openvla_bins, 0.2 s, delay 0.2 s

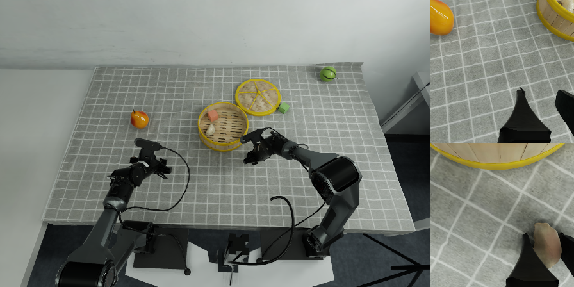R 167 60 1016, -11 27 96, 88 -42 22, 34. L -204 61 888, 18 -14 97, 96 25 -14, 38. Camera 942, -1 -47 -88

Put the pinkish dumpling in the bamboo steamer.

128 127 128 129 128 128 49 128 128 128 128 128 128 99
